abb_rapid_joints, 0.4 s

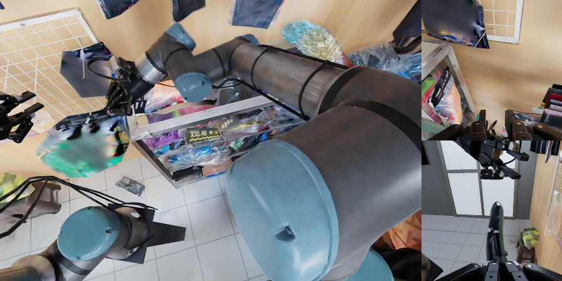R joints 126 -62 92 -121 -28 94, 308 366 222, -51 72 -47, 83 55 -5, 3. L joints 145 -93 115 36 -201 -44, 272 494 317, 88 -38 -31, 35 5 94, 29. Camera 37 1 757, 38 9 -92, 14 -99 -4
T_ROB_R: MoveAbsJ [125.7,-61.6,92.0,-120.9,-28.2,94.0], vmax, fine, tool0;
T_ROB_R: g_MoveTo 3.2;
T_ROB_L: MoveAbsJ [145.0,-93.3,114.5,36.4,-201.3,-44.3], vmax, fine, tool0;
T_ROB_L: g_MoveTo 28.5;

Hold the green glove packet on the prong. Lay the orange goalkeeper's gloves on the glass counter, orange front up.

T_ROB_R: MoveAbsJ [126.7,-55.9,84.5,-118.0,-27.1,92.6], vmax, fine, tool0;
T_ROB_R: g_MoveTo 0.0;
T_ROB_L: MoveAbsJ [147.3,-92.2,112.3,42.9,-200.1,-38.6], vmax, fine, tool0;
T_ROB_L: g_MoveTo 28.7;
